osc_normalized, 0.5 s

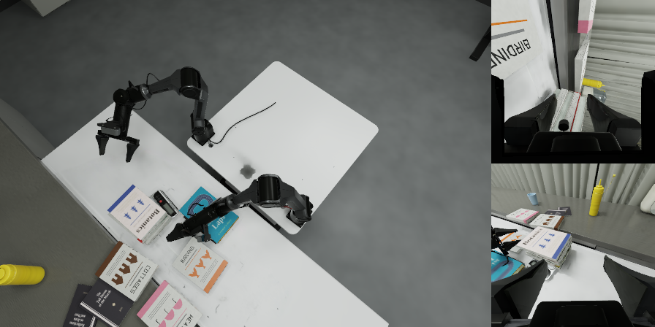R 347 -363 245, 78 38 -50, 44 -90 0, 99. L 414 -6 120, 92 -31 -25, 26 -1 97, 52. Camera 338 294 1181, -29 -26 -92, -66 75 0

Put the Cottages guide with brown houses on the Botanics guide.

[0.000, 0.000, 0.000, 0.000, 0.000, 0.000, -1.00, 0.246, -0.044, -0.082, -0.016, -0.039, 0.018, -0.04]
